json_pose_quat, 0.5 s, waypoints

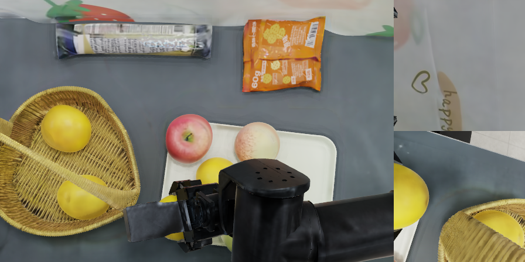R 161 28 74, -8 34 -94, 99 17 -2, 71. L 455 330 275, 92 -27 -30, -29 -96 -2, 107. Camera 176 2 912, 16 0 -99, -1 -100 0
{"right": {"position": [0.161, 0.028, 0.074], "rotation": [0.142, -0.636, -0.751, -0.104], "gripper": 0.071}, "left": {"position": [0.455, 0.330, 0.275], "rotation": [0.079, 0.797, -0.122, 0.587], "gripper": 0.107}}

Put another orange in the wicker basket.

{"right": {"position": [0.212, 0.032, 0.120], "rotation": [0.186, -0.611, -0.760, -0.122], "gripper": 0.031}}
